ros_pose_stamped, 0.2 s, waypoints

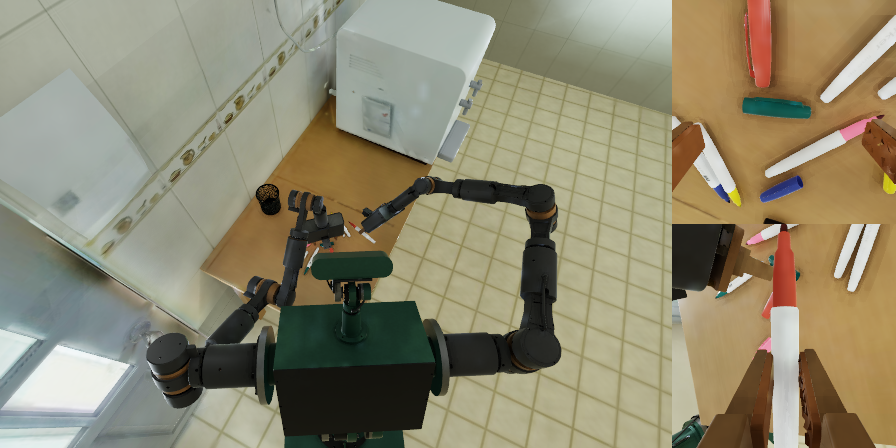R 455 -85 137, -8 58 -81, 61 -61 -50, 10. L 456 50 71, 8 -6 -100, -20 98 -7, 72. Camera -119 46 1204, 49 -3 -87, -5 -100 1
right_pose: {position: {x: 0.4551, y: -0.0846, z: 0.1375}, orientation: {x: -0.896, y: -0.319, z: -0.063, w: 0.303}}
right_gripper: {position: 0.0101}
left_pose: {position: {x: 0.4561, y: 0.0498, z: 0.0713}, orientation: {x: -0.101, y: 0.994, z: -0.032, w: 0.036}}
left_gripper: {position: 0.0719}

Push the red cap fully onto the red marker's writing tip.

right_pose: {position: {x: 0.4552, y: -0.0856, z: 0.1348}, orientation: {x: -0.897, y: -0.322, z: -0.062, w: 0.298}}
right_gripper: {position: 0.0000}
left_pose: {position: {x: 0.4301, y: 0.0263, z: 0.0415}, orientation: {x: -0.092, y: 0.996, z: -0.007, w: 0.007}}
